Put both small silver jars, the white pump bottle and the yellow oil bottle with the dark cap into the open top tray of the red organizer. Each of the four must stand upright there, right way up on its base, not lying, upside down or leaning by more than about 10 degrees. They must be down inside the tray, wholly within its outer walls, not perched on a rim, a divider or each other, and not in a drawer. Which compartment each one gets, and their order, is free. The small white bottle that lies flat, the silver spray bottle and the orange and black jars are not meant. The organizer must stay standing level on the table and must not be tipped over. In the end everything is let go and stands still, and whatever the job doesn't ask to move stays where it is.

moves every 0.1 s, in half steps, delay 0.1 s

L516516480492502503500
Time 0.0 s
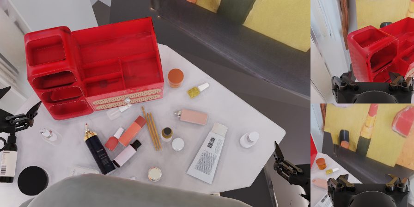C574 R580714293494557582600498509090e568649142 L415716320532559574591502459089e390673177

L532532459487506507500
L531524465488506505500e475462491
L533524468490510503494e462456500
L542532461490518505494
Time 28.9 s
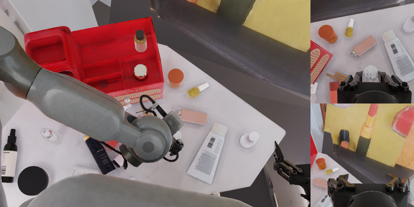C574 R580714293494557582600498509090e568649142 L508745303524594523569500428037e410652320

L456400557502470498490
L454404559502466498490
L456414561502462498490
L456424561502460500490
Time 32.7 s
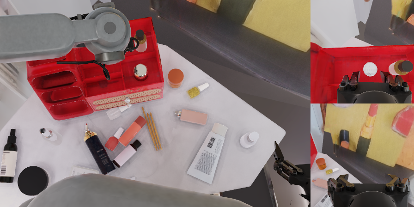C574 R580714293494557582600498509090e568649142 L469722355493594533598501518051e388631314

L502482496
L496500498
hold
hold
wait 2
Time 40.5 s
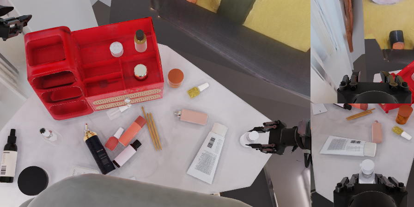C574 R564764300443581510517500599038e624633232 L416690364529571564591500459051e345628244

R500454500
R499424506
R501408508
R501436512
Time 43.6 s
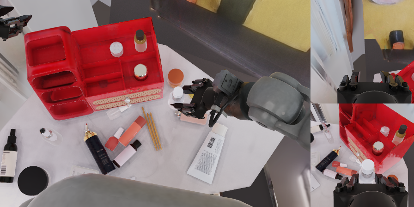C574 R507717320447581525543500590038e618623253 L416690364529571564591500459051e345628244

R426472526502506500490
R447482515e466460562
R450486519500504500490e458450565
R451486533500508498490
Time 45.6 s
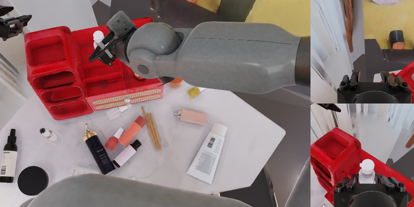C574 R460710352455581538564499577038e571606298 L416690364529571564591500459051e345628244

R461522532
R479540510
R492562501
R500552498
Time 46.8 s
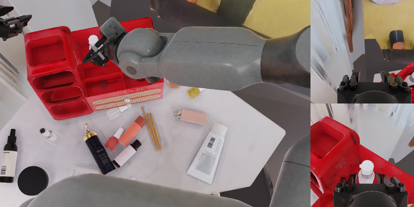C574 R455726357455581538564499577052e565619303 L416690364529571564591500459051e345628244

hold
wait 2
R509484491
R518468484
R530448477e546474479
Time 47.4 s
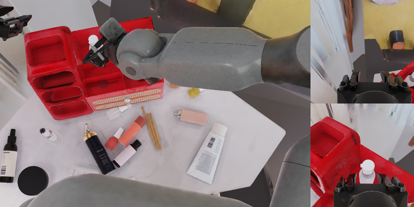C574 R456724355455581538564500577052e567617302 L416690364529571564591500459051e345628244

R538436476e553464472
R525456485
R512480499
R504498500
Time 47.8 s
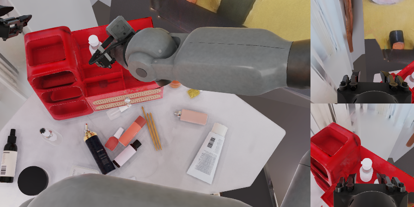C574 R460716352455581538564500577052e573613299 L416690364529571564591500459051e345628244

hold
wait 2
R512480477
R521458454
R525436431500498502513
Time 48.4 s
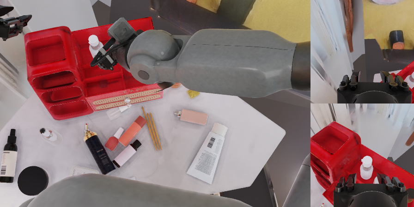C574 R462713347456581538564500577052e576610297 L416690364529571564591500459051e345628244

R526426423502498502513
R524426423502498502533e536434456
R518430426500500500526e524430457
R512458461502500498518
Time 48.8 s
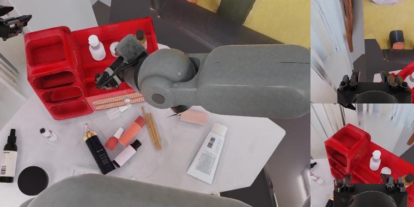C574 R467699332455581537564500577084e583602290 L416690364529571564591500459051e345628244

R501482488502498500505
hold
hold
hold
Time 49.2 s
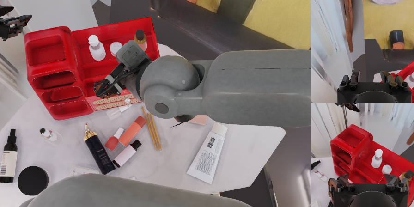C574 R468697330455581537564500577088e584598288 L416690364529571564591500459051e345628244

hold
hold
hold
hold
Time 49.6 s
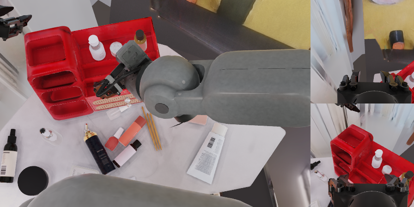C574 R467697330455581537564500577088e584598288 L416690364529571564591500459051e345628244

hold
hold
hold
hold
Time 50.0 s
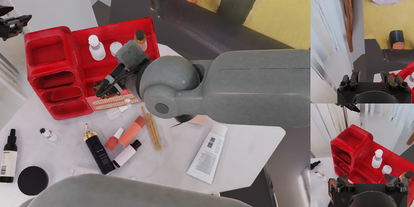C574 R467697330455581537564500577088e584598288 L416690364529571564591500459051e345628244

hold
hold
hold
hold
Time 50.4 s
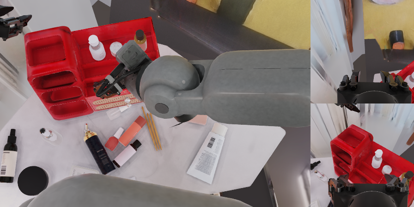C574 R467697330455581537564500577088e584598288 L416690364529571564591500459051e345628244

done
